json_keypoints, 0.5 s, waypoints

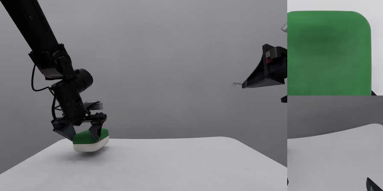R 244 -238 197, 90 24 -35, 13 -94 -31, 88. L 424 180 49, 39 -16 -91, -22 -97 8, 78. Camera -39 -6 203, 100 1 -3, 1 -100 -1
{"right": {"points": [135.2, -267.2, 239.5, 236.5, -187.3, 213.9, 250.6, -288.7, 180.2]}, "left": {"points": [378.0, 199.2, 158.2, 413.6, 132.6, 52.8, 434.9, 227.9, 45.3]}}

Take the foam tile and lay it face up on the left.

{"right": {"points": [194.1, -210.3, 241.6, 277.6, -108.8, 233.9, 283.3, -177.1, 150.7]}, "left": {"points": [348.9, 203.6, 209.4, 385.6, 96.4, 148.4, 385.0, 169.3, 90.8]}}
